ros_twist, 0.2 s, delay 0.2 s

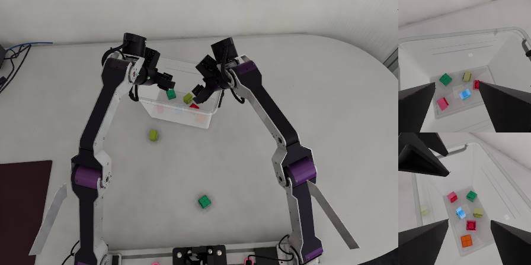R 505 -29 210, 40 49 -78, 77 -64 -1, 57. L 542 93 213, 48 -34 -81, -50 -86 6, 56. Camera 18 -15 923, 41 0 -91, -5 -100 -2

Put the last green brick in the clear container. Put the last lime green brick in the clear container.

right_twist: {linear: {x: -0.141, y: 0.006, z: 0.008}, angular: {x: -0.20, y: 0.22, z: -0.12}}
right_gripper: {position: 0.058}
left_twist: {linear: {x: -0.078, y: 0.030, z: 0.012}, angular: {x: 0.05, y: 0.03, z: 0.20}}
left_gripper: {position: 0.058}
